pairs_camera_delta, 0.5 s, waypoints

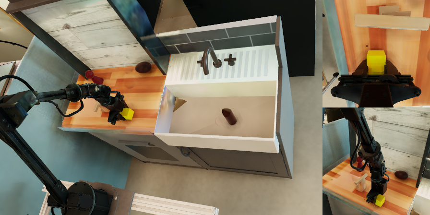R -123 19 909, 44 41 80, 25 -91 33, 29. Camera 792, -43 -41 -80

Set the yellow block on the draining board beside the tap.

position x=-11 y=-10 z=-20 rotation rx=+0.4 ry=+0.2 rz=+0.4 grip=-29
